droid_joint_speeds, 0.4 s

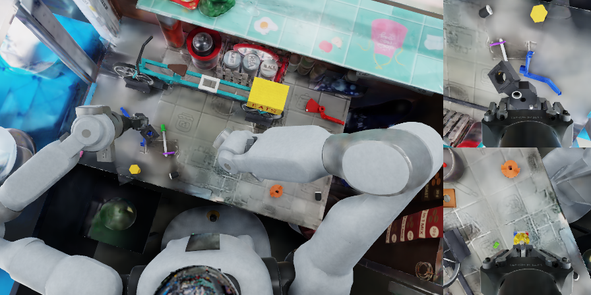R joints 73 76 -113 128 -26 32 -21, 301 -91 122, 5 1 -100, -72 70 -3, 8. L joints 4 -23 35 -121 30 -41 73, 451 199 136, 32 -18 -93, 13 98 -14, 51. Camera 160 -41 1182, 17 -1 -98, -6 -100 0

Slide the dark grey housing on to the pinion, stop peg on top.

[-0.18, 0.13, 0.21, -0.23, 0.03, 0.26, -0.05, 1.00, -0.26, -0.03, 0.27, -0.03, -0.01, 0.06, -0.05, 0.64]
